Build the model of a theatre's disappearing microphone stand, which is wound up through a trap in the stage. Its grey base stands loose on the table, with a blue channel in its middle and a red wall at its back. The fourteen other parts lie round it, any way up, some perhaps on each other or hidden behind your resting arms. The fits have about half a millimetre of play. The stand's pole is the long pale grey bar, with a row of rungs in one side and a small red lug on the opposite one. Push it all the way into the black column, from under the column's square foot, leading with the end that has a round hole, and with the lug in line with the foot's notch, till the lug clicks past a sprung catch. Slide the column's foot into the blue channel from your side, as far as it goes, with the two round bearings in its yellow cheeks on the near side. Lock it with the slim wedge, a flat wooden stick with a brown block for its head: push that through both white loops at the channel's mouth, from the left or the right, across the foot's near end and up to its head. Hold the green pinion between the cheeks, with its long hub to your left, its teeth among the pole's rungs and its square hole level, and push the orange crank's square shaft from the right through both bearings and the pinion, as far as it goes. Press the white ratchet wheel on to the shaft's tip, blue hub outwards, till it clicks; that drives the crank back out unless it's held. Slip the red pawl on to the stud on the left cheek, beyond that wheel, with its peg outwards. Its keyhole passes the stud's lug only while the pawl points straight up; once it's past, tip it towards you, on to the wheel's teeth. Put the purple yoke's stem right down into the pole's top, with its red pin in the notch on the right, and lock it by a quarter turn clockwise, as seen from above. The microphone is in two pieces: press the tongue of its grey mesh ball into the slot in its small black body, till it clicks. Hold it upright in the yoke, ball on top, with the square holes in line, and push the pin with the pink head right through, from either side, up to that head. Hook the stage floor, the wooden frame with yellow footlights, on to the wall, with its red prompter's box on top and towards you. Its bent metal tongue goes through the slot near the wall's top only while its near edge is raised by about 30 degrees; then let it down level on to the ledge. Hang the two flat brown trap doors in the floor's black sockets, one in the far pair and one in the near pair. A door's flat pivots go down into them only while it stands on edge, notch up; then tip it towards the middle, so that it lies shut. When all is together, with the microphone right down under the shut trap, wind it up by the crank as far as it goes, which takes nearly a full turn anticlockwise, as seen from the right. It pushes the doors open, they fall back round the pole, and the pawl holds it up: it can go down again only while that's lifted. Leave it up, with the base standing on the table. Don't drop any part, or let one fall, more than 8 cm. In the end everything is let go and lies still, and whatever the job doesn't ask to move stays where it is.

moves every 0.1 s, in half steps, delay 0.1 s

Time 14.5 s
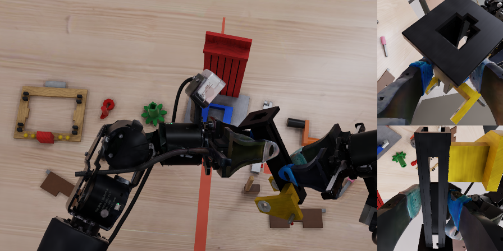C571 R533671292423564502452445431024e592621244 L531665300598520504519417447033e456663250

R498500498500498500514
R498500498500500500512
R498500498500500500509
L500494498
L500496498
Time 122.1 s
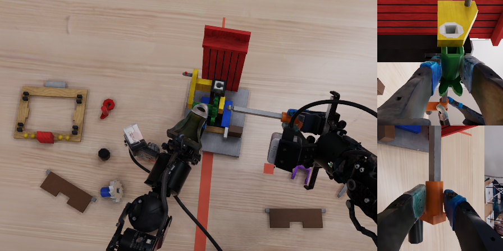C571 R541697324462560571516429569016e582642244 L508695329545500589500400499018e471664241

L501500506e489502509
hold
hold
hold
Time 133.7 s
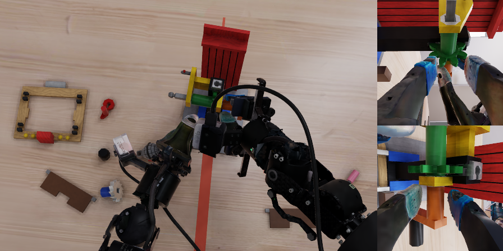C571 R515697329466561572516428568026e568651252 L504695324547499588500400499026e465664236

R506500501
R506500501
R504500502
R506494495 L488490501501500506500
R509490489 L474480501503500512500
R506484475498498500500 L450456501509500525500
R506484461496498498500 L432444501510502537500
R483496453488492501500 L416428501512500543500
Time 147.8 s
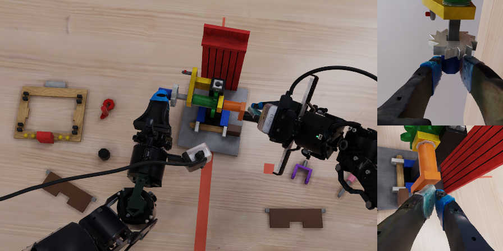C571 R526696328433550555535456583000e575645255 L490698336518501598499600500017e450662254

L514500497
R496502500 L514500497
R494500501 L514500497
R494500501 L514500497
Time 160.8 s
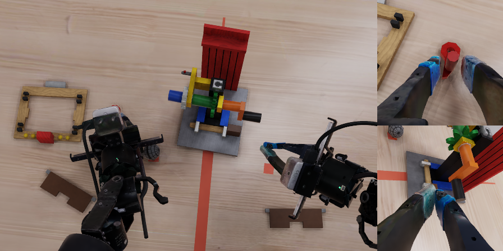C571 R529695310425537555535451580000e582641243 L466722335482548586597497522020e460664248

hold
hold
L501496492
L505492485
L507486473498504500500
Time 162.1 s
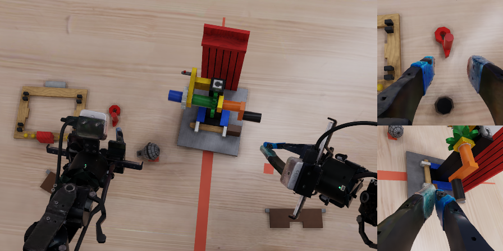C571 R529695310425537555535451580000e582641243 L465717326521561576596501473031e438658242

L483486508487552507500
L482490506487548507500
L480490504487542507500
L486492503490530505500
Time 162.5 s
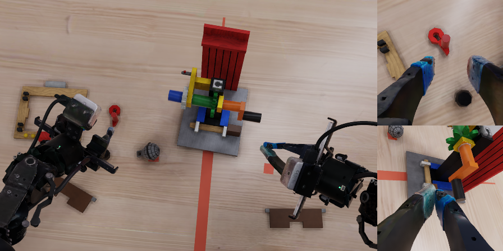C571 R529695310425537555535451580000e582641243 L463714326543568559580501441031e430653248

L488494505494520503500
L494500503496510500500
L496500502
hold
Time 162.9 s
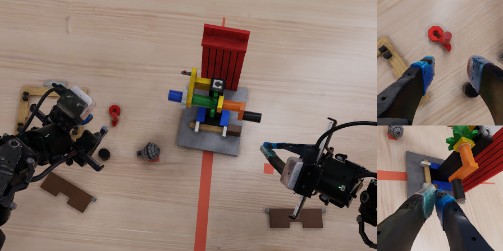C571 R529695310425537555535451580000e582641243 L461713326547570553575500434031e429651253

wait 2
L511514511500504502494
L518524522500504504494
L525524526500504502500
L520518520
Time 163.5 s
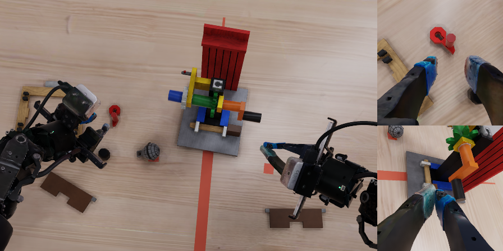C571 R529695310425537555535451580000e582641243 L463717329546572552574502432026e431652256

L516516516
L513514513
L513512511
L511512509e506496521
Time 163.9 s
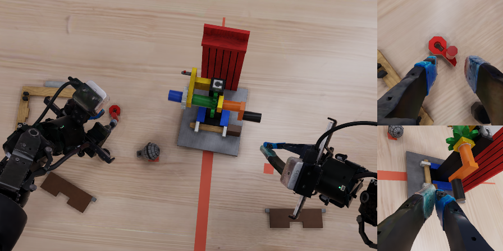C571 R529695310425537555535451580000e582641243 L465720332546572552574502432026e435653260

L511512509e506494521
L509512509
L505508510
L509504507500500500474
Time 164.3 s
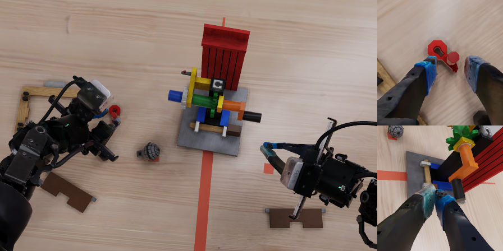C571 R529695310425537555535451580000e582641243 L466722333547572552573501432026e436653263

L504502504500500502474
L504500502500500500487
L504500502500500500492
L504500500500500500492
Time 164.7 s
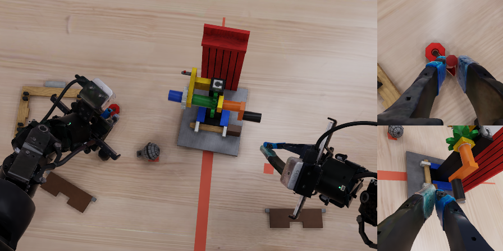C571 R529695310425537555535451580000e582641243 L467722333546572552574502432009e437653263

L504500500500500500492
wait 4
R496484504502502502500 L500488500
R495470509505504506500 L500478500
R492438521509510511500 L500464504495496494492
R491418527512516515500 L498456504491490491492
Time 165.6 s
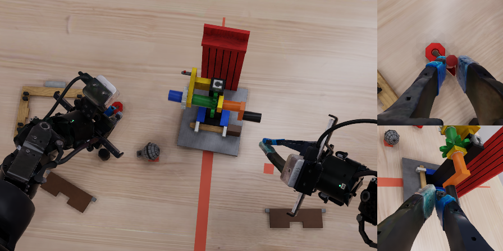C571 R529689312426533559539451577000e583640242 L468719334546573551574500433009e436653263

R485404530514516519500 L509454509482484482492
R484406524512514519500 L513460511473478475492
R488428519509512513500 L517466512469472471492
R491452513507508507500 L524462518468470467492
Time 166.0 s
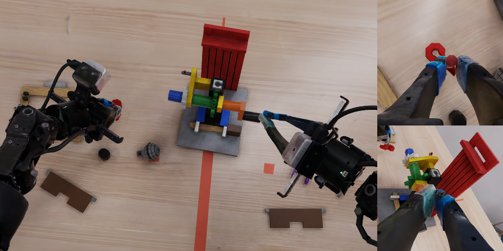C571 R527671318430519569553450568000e585637240 L470712334550574544582476448009e435652263

R496480504 L524466518467470467492e512496521
R500492502 L520468520467468467492
L516472516465468469492
L520470516465468467492
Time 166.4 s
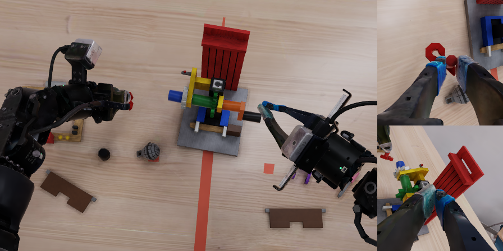C571 R526668318430517570555450567000e586637240 L475705337559572537581446476009e438652267

L520468518467468467492
L520468516467468467492
L520470516464468465492
L520470516464468465492e540508516
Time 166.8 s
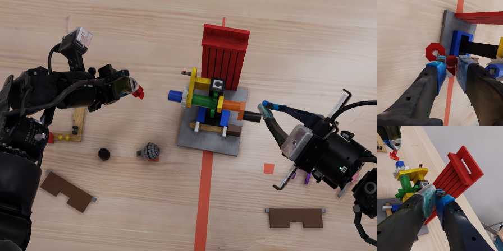C571 R526668318431517570555450567000e586637240 L479699340567566533567427510009e443652270

L520470516465468467492e542508514
L524466518464466463492
L520468516464468465492
L520470516464468465492
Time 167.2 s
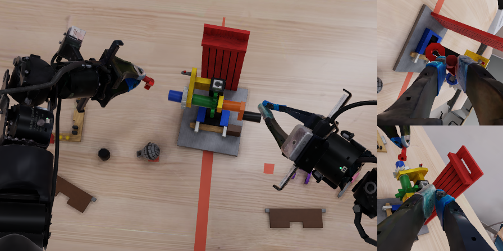C571 R526668318431517570555450567000e586637240 L483693343574559532543421543009e449653272

L524472514467470467492e537504508
L525472511469472469492e543506506
L531474511477478476492
L531482505486486485492
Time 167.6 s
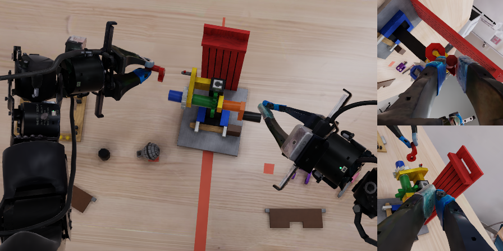C571 R526668318431517570555450567000e586637240 L487689345579551534520427565009e454654273

L524494500495494492492
L518500498
L508502499e518504498
Le514502501
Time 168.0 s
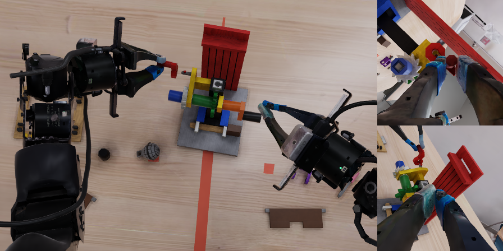C571 R526668318431517570555450567000e586637240 L492688345579550535514429569009e458655273

L500496502
hold
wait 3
L502498500
L504496500500500498492
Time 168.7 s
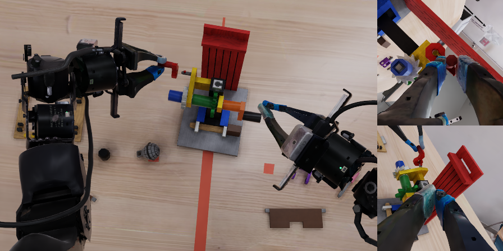C571 R526668318431517570555450567000e586637240 L492687345580549536513428568009e459655273

L504496500
hold
hold
hold
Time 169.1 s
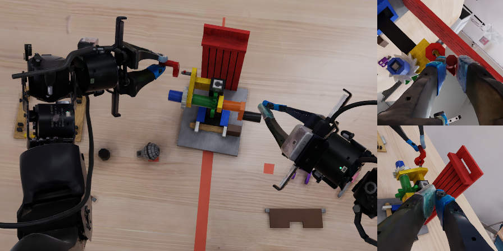C571 R526668318431517570555450567000e586637240 L492687345580548536513428568009e459655273

hold
L504500500
L506502497
L508502497498500498492
L508504497
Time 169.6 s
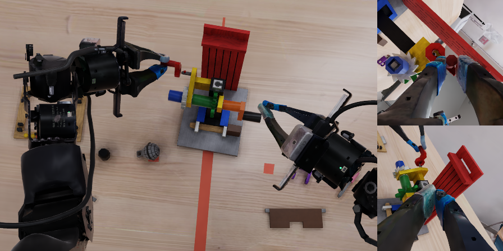C571 R526668318431517570555450567000e586637240 L493687345580548535513428569009e460655273

L508502499
L508502499
L506502497
hold
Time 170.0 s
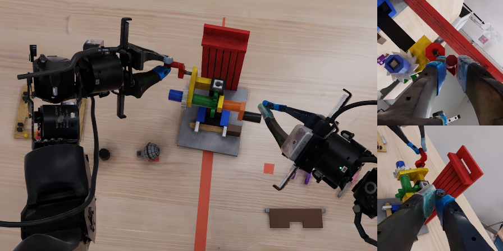C571 R526668318431517570555450567000e586637240 L495687345581548535512429569009e460656272

hold
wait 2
L504502500
L510500499
L512500499
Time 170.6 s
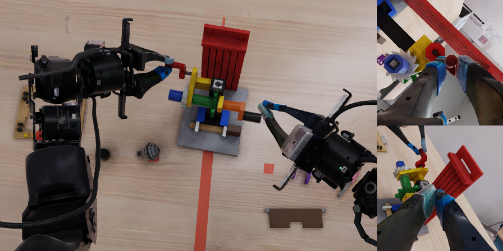C571 R526668318431517570555450567000e586637240 L495687345581548535512429569009e461656272

L512500499
L514500499
L514500497500502502492
L510500497
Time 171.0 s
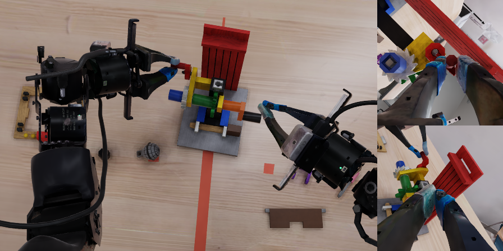C571 R526668318431517570555450567000e586637240 L498687344581548535512429569009e462656272

hold
hold
hold
L502500498508502499492
L500500498516502498492
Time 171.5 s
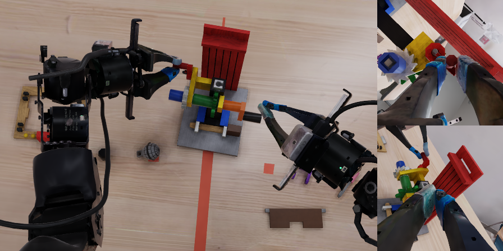C571 R526668318431517570555450567000e586637240 L498687344580548535513427568009e463656271

L500502498518500496492
L498500498518500496492
L498500496527500493492
L497500494535498492492
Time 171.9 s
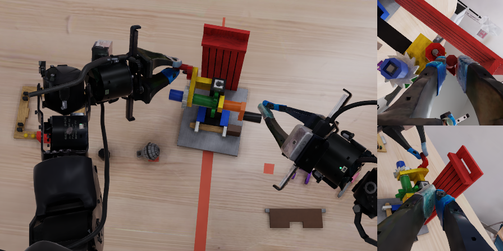C571 R526668318431517570555450567000e586637240 L498686343582540541512417555009e463658268

L497502492537498490492
L497502494537500490492
L497504494535500490492
L497506492533498491492
